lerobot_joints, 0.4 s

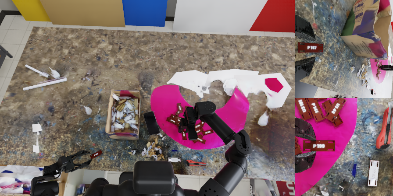R joints -69 -46 78 -83 16 -62 86, 390 -218 46, -14 -2 -99, -14 99 0, 27. L joints 57 32 46 -108 24 -11 -75, 195 392 53, 44 -71 -55, -85 -53 0, 41. Camera 75 15 1280, 41 2 -91, 5 -100 0
{"right_j1.pos": -69.2, "right_j2.pos": -46.0, "right_j3.pos": 77.9, "right_j4.pos": -83.1, "right_j5.pos": 15.7, "right_j6.pos": -62.5, "right_j7.pos": 85.7, "right_grip.pos": 29, "left_j1.pos": 57.5, "left_j2.pos": 32.5, "left_j3.pos": 45.7, "left_j4.pos": -108.0, "left_j5.pos": 23.6, "left_j6.pos": -10.8, "left_j7.pos": -74.5, "left_grip.pos": 43}

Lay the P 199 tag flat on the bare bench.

{"right_j1.pos": -72.5, "right_j2.pos": -48.4, "right_j3.pos": 80.9, "right_j4.pos": -88.2, "right_j5.pos": 3.2, "right_j6.pos": -44.6, "right_j7.pos": 90.8, "right_grip.pos": 14, "left_j1.pos": 62.2, "left_j2.pos": 32.8, "left_j3.pos": 44.0, "left_j4.pos": -125.8, "left_j5.pos": 19.2, "left_j6.pos": -2.5, "left_j7.pos": -70.4, "left_grip.pos": 53}
